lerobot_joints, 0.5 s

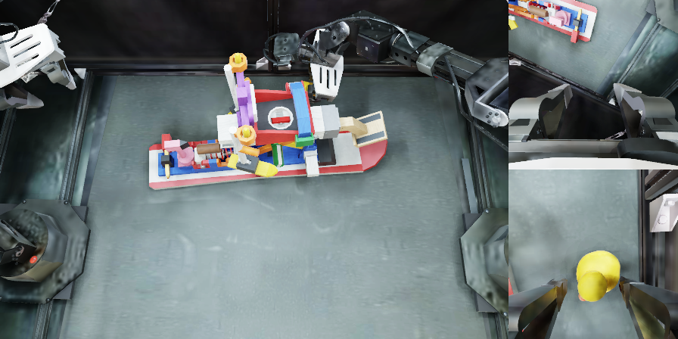R joints -49 33 -10 14 56 -52, 365 -86 37, 1 26 -97, 100 -5 0, 48. L joints 57 -31 17 0 89 -57, 197 336 294, 21 -14 -97, -38 90 -21, 52. Camera -127 -7 849, 35 5 -94, 3 -100 -4
{"right_j1.pos": -48.8, "right_j2.pos": 33.0, "right_j3.pos": -10.2, "right_j4.pos": 14.3, "right_j5.pos": 56.4, "right_j6.pos": -51.6, "right_grip.pos": 78, "left_j1.pos": 56.9, "left_j2.pos": -30.8, "left_j3.pos": 16.9, "left_j4.pos": 0.3, "left_j5.pos": 88.8, "left_j6.pos": -57.1, "left_grip.pos": 86}

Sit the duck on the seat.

{"right_j1.pos": -48.8, "right_j2.pos": 32.9, "right_j3.pos": -9.9, "right_j4.pos": 14.3, "right_j5.pos": 56.2, "right_j6.pos": -51.3, "right_grip.pos": 24, "left_j1.pos": 56.2, "left_j2.pos": -29.3, "left_j3.pos": 17.2, "left_j4.pos": 1.2, "left_j5.pos": 88.7, "left_j6.pos": -57.0, "left_grip.pos": 87}
